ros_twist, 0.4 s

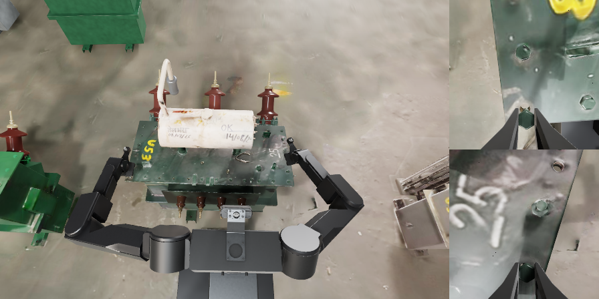R 535 -320 -3, 36 16 -92, 34 -94 -4, 15. L 405 521 46, 19 1 -98, -8 -100 -2, 15. Camera -93 44 1251, 47 -1 -88, 2 -100 2

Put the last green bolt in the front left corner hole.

right_twist: {linear: {x: 0.001, y: 0.000, z: 0.002}, angular: {x: 0.02, y: -0.02, z: 0.01}}
right_gripper: {position: 0.050}
left_twist: {linear: {x: 0.003, y: 0.001, z: -0.011}, angular: {x: -0.02, y: -0.04, z: 0.02}}
left_gripper: {position: 0.000}
